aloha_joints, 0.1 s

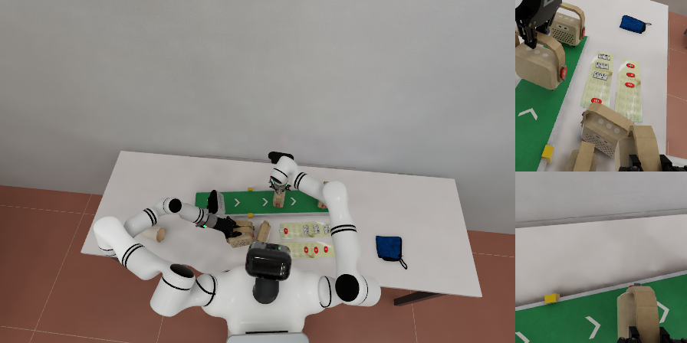R joints 93 94 -154 -50 87 67 67, 467 -66 195, 26 -5 -96, -18 -98 0, 22. L joints -35 -59 139 97 -122 -46 59, 269 112 211, 0 -64 -76, -97 -19 16, 22. Camera -120 2 1398, 49 2 -87, 1 -100 -2
[-0.617, -1.037, 2.428, 1.692, -2.130, -0.798, 1.035, 0.36, 1.615, 1.636, -2.689, -0.866, 1.513, 1.174, 1.164, 0.36]

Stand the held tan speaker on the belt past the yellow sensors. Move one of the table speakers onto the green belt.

[-0.594, -0.982, 2.409, 1.746, -2.174, -0.731, 0.894, 0.01, 1.559, 1.554, -2.696, -0.957, 1.503, 1.161, 1.165, 0.00]
